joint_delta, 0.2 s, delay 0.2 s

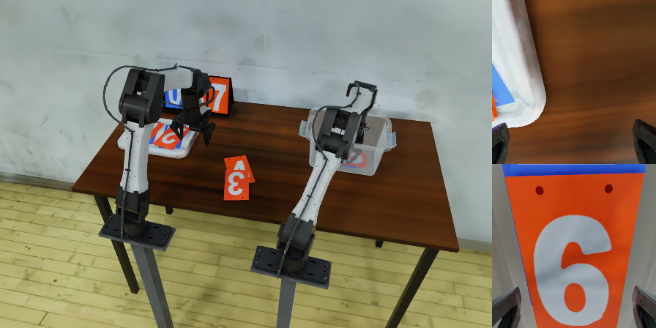R joints -13 150 141 -83 0 -105, 481 -344 36, -2 1 -100, 100 3 -2, 86. L joints -7 116 92 -68 0 -4, 372 184 72, -3 0 -100, -6 -100 0, 97. Camera -619 -273 943, 71 19 -68, 26 -97 0

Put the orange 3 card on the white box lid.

R499456560446501499501 L394446422529500317501
